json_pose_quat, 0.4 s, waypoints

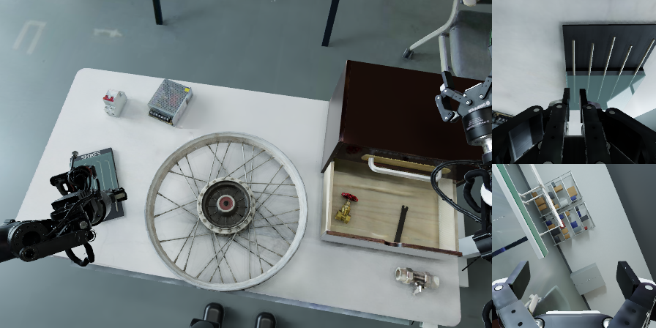R 662 -350 401, 97 25 9, 3 -43 90, 87. L 349 401 75, 45 23 -86, -45 89 0, 14. Camera 155 -5 950, 36 7 -93, 18 -98 0
{"right": {"position": [0.662, -0.350, 0.401], "rotation": [0.316, 0.520, 0.431, 0.667], "gripper": 0.087}, "left": {"position": [0.349, 0.401, 0.075], "rotation": [0.258, -0.224, 0.938, 0.062], "gripper": 0.014}}

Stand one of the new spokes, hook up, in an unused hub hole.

{"left": {"position": [0.350, 0.400, 0.014], "rotation": [0.258, -0.228, 0.937, 0.064], "gripper": 0.013}}
